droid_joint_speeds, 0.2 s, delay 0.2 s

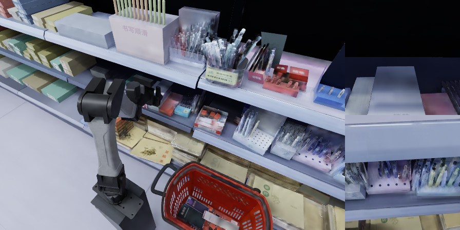R joints 0 72 72 -40 1 0, 341 -313 811, 76 -3 -65, -2 -100 2, 73. L joints 25 109 44 53 21 4, 464 455 656, 98 6 -19, 6 -100 -1, 60. Camera -102 -9 1287, 57 37 -73, 53 -85 -1

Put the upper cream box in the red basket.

[0.00, 0.00, 0.00, 0.00, 0.00, 0.00, 0.01, 0.16, -0.43, -0.42, -0.04, 0.31, 0.07, 0.33]
